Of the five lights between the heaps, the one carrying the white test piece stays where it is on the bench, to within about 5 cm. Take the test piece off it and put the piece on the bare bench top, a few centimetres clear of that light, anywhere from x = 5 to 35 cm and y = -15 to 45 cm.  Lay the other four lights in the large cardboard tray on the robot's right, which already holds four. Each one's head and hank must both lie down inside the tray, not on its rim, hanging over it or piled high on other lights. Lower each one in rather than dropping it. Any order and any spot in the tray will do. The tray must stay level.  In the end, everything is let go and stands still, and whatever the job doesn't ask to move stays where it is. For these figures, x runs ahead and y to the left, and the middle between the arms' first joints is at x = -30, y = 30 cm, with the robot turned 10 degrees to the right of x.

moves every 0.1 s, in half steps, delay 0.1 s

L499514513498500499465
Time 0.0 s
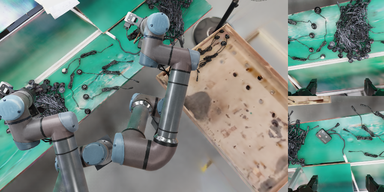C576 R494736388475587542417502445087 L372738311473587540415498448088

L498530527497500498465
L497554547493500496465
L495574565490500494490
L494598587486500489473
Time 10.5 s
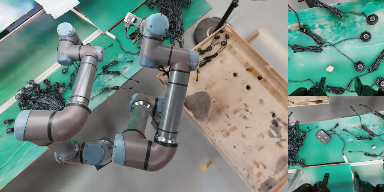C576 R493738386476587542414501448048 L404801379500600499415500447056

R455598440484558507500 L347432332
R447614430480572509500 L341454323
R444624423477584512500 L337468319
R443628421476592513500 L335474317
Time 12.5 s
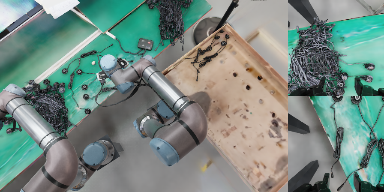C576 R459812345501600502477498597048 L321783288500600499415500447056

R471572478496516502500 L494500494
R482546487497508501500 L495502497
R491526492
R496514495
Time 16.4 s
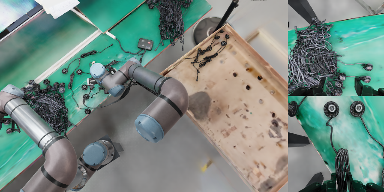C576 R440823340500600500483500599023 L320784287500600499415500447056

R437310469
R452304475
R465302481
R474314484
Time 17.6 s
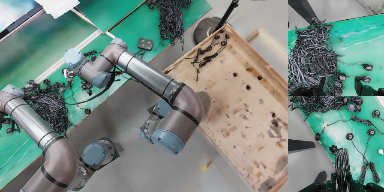C576 R430775335500600499483500599023 L320784287500600499415500447056

R500492500
R500496500
hold
hold
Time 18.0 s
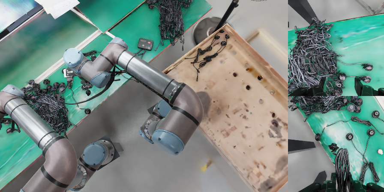C576 R430774335500600500483500599023 L320784287500600499415500447056

hold
hold
R514500508
R528502515
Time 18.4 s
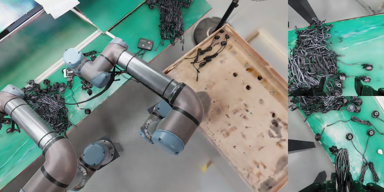C576 R430774335500600500483500599023 L320784287500600499415500447056

R552502527
R571504536
R593502547
R609502555
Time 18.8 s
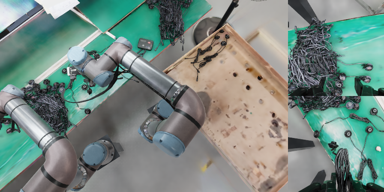C576 R436774338499600500483500599023 L320784287500600499415500447056

R629502565
R646504572
R667504583
R682504590
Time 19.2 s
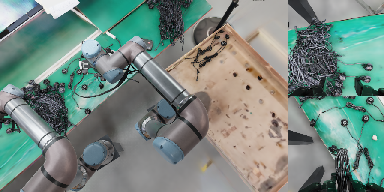C576 R452774347500600500483500599023 L320784287500600499415500447056

R698504597
R708504601498498499490
R716504603
R717504604
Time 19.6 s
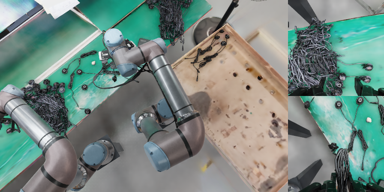C576 R476774360500600500483500598023 L320784287500600499415500447056

R722508600
R724512597500498500490
R730520588
R732526580
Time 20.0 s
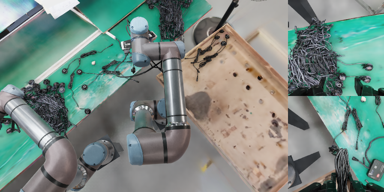C576 R502775372500600500482500598023 L320784287500600499415500447056

R736538566500496500490
R737550553
R735568529
R734582509
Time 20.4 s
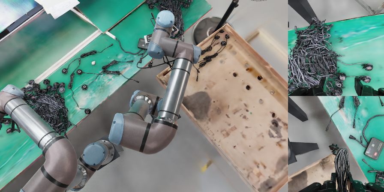C576 R530779381500600500481500598023 L320784287500600499415500447056

R725598480
R715612458
R700626432
R687636415
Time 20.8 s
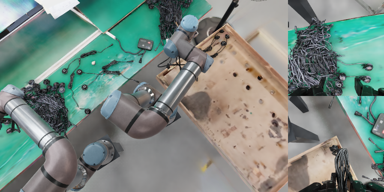C576 R557791379500600500480500598023 L320784287500600499415500447056

R681642407
R678646404
R679648414
R682648424
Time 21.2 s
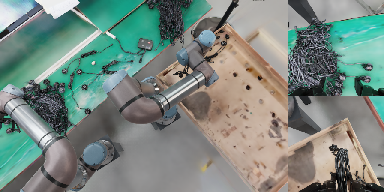C576 R580808369500600500480500598023 L320784287500600499415500447056

R690648442
R694646459
R698644478
R701642496
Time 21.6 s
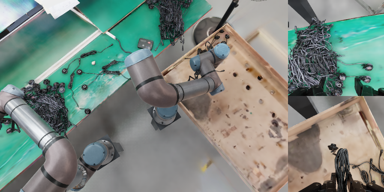C576 R603825362500600500480500598023 L320784287500600499415500447056

R705636513
R705634524
R699630530
R692624535
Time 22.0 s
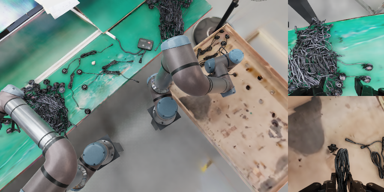C576 R628841364500600500480500598023 L320784287500600499415500447056

R677618533
R663612532
R640606527
R621602524
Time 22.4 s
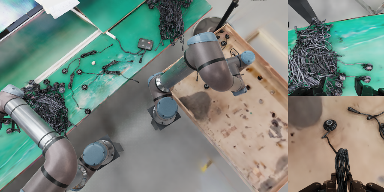C576 R649854368500600500480500598023 L320784287500600499415500447056

R596596519
R575590515
R553578509
R538568507
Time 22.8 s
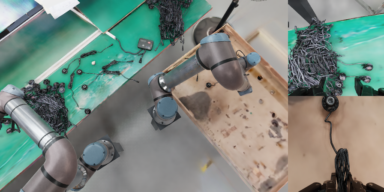C576 R660865371500600500480500598023 L320784287500600499415500447056

R524548503
R513532501
R507518500
R503510499
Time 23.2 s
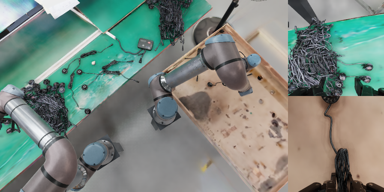C576 R663870371500600500480500598023 L320784287500600499415500447056

R501506498
hold
hold
hold
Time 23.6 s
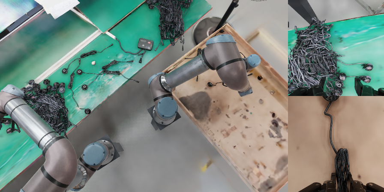C576 R663871371500600500480500598023 L320784287500600499415500447056

hold
R497496501
R497496501
hold
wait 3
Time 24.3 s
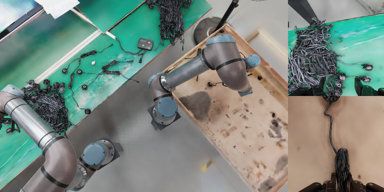C576 R663871371500600500480500598023 L320784287500600499415500447056

hold
R502500501500498500525
R502500501500498500525
R502500501500498500525
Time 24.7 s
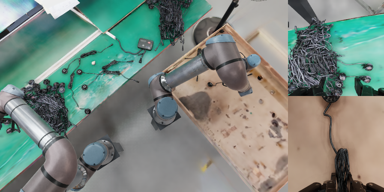C576 R663871371500600500480500598023 L320784287500600499415500447056

R502500501500498500525
R502482501500500500521
R502466501
R498436499
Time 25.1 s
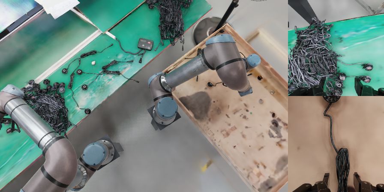C576 R663870371500600500479500598048 L320784287500600499415500447056

R497412501
R482384503
R466364505
R427352512
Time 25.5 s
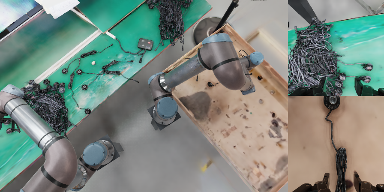C576 R662859372500600500479500598048 L320784287500600499415500447056

R391348518
R348366527500498500500
R314384532500494500500
R292408535500492500500
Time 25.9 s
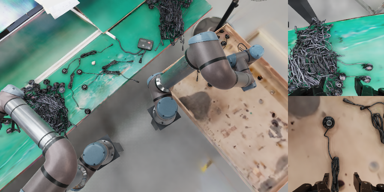C576 R648841374500600500479500598048 L320784287500600499415500447056

R276426537500490500500
R269436537500490500500
R266444538500488500500
R263446539500488500500
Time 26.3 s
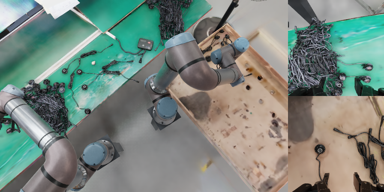C576 R622832379500600500475500597048 L320784287500600499415500447056

R263448539500486500500
R263450536499486502500
R261452535499484502500
R260456532499484502500
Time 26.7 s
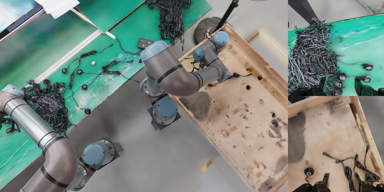C576 R593825384500600500469500595048 L320784287500600499415500447056

R260458529500484500500
R259464527500484500500
R259466522500484500500
R257472518500484500500
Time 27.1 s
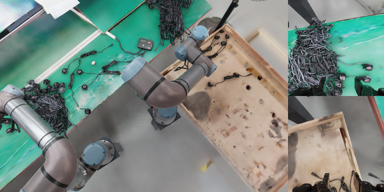C576 R565820389500600500462500593048 L320784287500600499415500447056

R256476516500484500500
R256480513500484500500
R255484510500484500500
R255488506499484502500
